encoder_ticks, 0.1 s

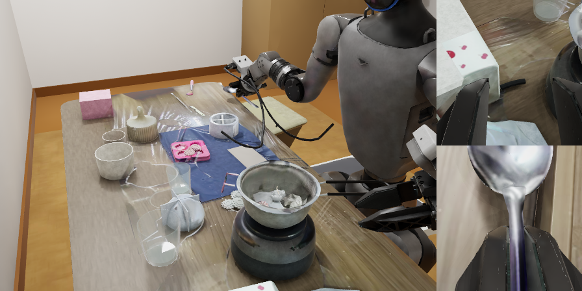R joints -16 -24 -81 11 5 57 -7, 57 -529 34, 7 -72 -69, -99 -14 5, 7. L joints 16 55 59 -32 -50 54 -46, 233 251 204, 78 -48 -40, -51 -86 2, 31. Camera 528 528 505, -31 -81 -50, -94 35 0
1872,1772,1123,2177,2106,2696,1965,7,2230,2672,2718,1681,1474,2664,1520,31

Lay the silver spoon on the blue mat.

1868,1771,1120,2173,2108,2694,1965,0,2241,2678,2724,1687,1483,2670,1522,32
